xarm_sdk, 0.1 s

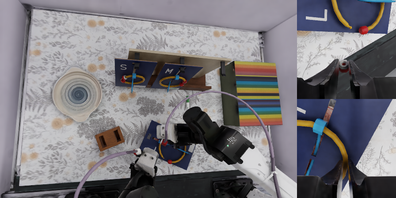R 255 1 82, -6 47 -88, 100 0 -7, 7. L 137 94 129, 41 -58 -71, -29 -82 50, 14. Camera 315 218 702, 12 -19 -97, -1 -98 19
right.set_servo_cartesian([255.0, 1.1, 82.4, -175.5, -28.2, 88.0])
right.set_gripper_position(61)
left.set_servo_cartesian([137.0, 94.4, 128.5, 144.7, -30.2, 0.3])
left.set_gripper_position(130)

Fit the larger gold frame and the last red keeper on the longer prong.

right.set_gripper_position(0)
left.set_servo_cartesian([150.9, 83.4, 129.3, 140.5, -24.2, 15.7])
left.set_gripper_position(0)
